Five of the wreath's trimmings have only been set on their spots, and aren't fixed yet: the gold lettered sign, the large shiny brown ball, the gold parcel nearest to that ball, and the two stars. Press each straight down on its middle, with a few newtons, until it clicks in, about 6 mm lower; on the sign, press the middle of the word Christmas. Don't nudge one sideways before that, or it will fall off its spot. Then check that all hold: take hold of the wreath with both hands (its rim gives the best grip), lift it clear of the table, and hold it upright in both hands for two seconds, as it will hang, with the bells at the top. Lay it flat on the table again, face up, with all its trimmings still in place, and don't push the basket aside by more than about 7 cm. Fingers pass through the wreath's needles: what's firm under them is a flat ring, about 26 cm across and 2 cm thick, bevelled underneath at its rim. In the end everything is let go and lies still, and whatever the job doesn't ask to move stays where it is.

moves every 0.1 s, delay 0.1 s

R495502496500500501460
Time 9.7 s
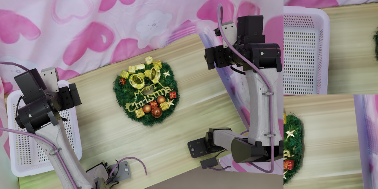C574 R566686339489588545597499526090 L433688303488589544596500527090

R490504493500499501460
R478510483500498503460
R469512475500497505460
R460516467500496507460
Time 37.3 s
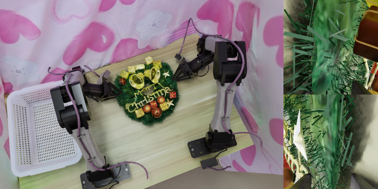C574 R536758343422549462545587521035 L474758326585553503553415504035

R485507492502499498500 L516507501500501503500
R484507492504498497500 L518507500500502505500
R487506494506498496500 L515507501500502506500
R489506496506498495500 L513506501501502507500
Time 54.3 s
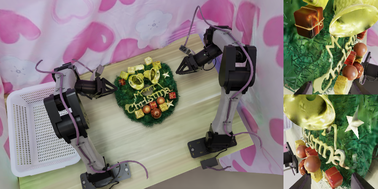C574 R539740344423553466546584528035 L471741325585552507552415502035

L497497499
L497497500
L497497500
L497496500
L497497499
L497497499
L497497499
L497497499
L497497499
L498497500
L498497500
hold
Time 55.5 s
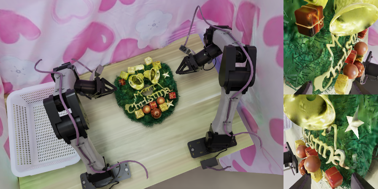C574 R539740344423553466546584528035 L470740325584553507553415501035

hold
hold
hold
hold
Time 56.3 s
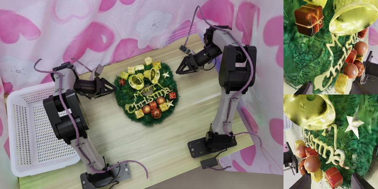C574 R539740344423553466546584528035 L470740325584553507554416501035

hold
hold
hold
hold
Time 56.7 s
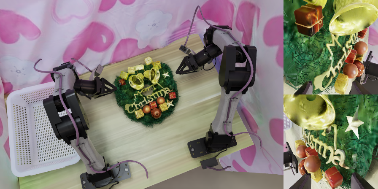C574 R539740344423553466546584528035 L470740325584553507554416501035

hold
hold
hold
hold
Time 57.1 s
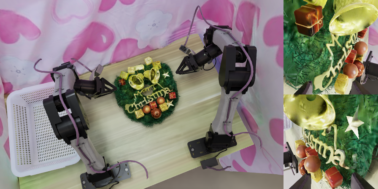C574 R539740344423553466546584528035 L470740325584553507554416501035

done
